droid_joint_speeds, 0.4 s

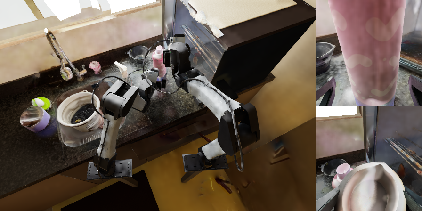R joints 22 83 66 0 23 6, 450 -117 298, 96 -3 -28, -3 -100 2, 64. L joints -30 132 59 70 -6 0, 500 -37 90, 91 -40 -5, -40 -91 0, 97. Camera -143 -5 833, 50 -2 -87, -8 -100 -2

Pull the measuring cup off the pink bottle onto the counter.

[-0.06, 0.01, -0.42, 0.39, -0.15, -0.02, 0.76, -0.04, -0.40, -0.54, 0.05, -0.03, -0.01, 0.00]
